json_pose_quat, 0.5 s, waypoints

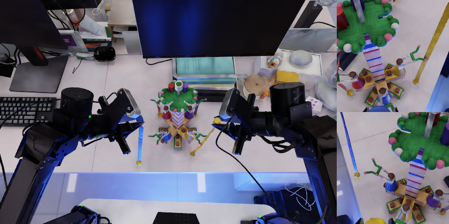R 259 -104 366, 27 77 -58, 94 -35 -3, 18. L 258 107 366, 40 -70 -59, -87 -50 0, 18. Camera 13 3 945, 43 4 -90, 4 -100 -3
{"right": {"position": [0.259, -0.104, 0.366], "rotation": [0.270, -0.733, -0.505, -0.367], "gripper": 0.018}, "left": {"position": [0.258, 0.107, 0.366], "rotation": [0.228, 0.771, -0.447, 0.392], "gripper": 0.018}}

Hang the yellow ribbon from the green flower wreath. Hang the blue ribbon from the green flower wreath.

{"right": {"position": [0.308, -0.059, 0.351], "rotation": [0.256, -0.736, -0.495, -0.384], "gripper": 0.005}, "left": {"position": [0.304, 0.060, 0.350], "rotation": [0.254, 0.740, -0.491, 0.384], "gripper": 0.004}}
